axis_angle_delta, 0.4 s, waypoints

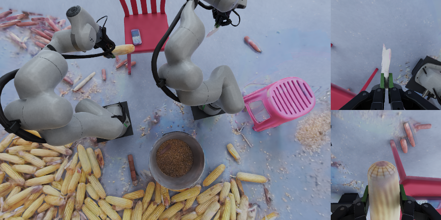R -398 -223 368, 7 20 -98, -100 5 -6, 52. L -394 405 431, 0 -2 -100, 89 45 -1, 9. Camera 220 -47 1388, -20 5 -98, 23 97 0

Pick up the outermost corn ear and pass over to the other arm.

right position: -0.2 3.3 3.3; rotation: 0.56 0.60 0.58 5.5; gripper: 1.2
left position: -3.7 -7.6 0.4; rotation: 0.10 -0.04 -0.99 8.1; gripper: 0.0
